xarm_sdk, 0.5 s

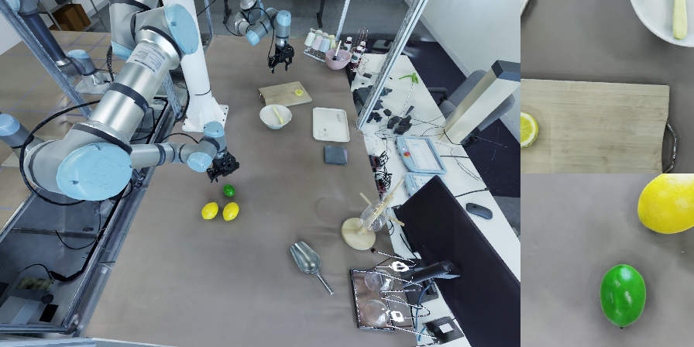R 207 -524 100, 0 0 -100, -74 -68 0, 78. L 456 231 214, 0 1 -100, -91 -41 0, 88. Camera 423 -1134 997, -4 58 -81, 100 7 1
right.set_servo_cartesian([207.1, -524.2, 99.7, 179.8, -0.1, -47.5])
right.set_gripper_position(754)
left.set_servo_cartesian([455.6, 231.4, 214.2, -179.8, 0.2, -66.0])
left.set_gripper_position(850)

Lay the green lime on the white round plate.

right.set_servo_cartesian([211.9, -531.3, 92.0, 179.8, -0.2, -47.5])
right.set_gripper_position(756)
left.set_servo_cartesian([453.6, 236.8, 216.0, -179.8, 0.3, -66.0])
left.set_gripper_position(847)
